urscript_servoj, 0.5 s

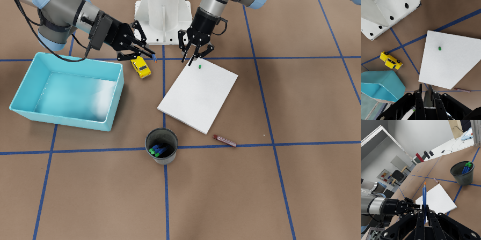R joints 26 -72 104 -17 101 61, 362 -46 228, 21 84 -49, 55 -52 -65, 9. L joints -10 -108 -116 -118 -73 121, 317 78 133, 44 -37 -82, 43 89 -17, 24. Camera 847 -9 802, -41 7 -91, 6 100 5
servoj([0.4465, -1.2586, 1.8068, -0.2965, 1.7618, 1.0569]) # right
rq_move(228) # right
servoj([-0.1743, -1.8931, -2.0169, -2.0629, -1.2787, 2.1156]) # left
rq_move(185) # left

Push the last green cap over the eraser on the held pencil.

rq_move(254) # right
servoj([-0.0762, -1.7592, -1.9761, -2.1015, -1.2505, 2.2741]) # left
rq_move(184) # left
